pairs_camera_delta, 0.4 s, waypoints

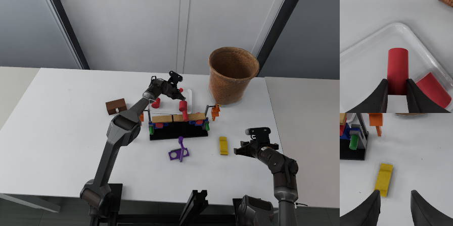R 317 125 815, -9 -13 99, 99 -10 8, 36. L 36 -108 1086, 38 5 92, 77 54 -34, 23. Camera 937, 2 -56 -83

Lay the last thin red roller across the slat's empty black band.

R: position x=-5 y=+2 z=-1 rotation rx=-0.2 ry=-0.8 rz=+0.0 grip=+1 | L: position x=-11 y=+27 z=-74 rotation rx=-0.6 ry=-10.4 rz=-15.2 grip=-23
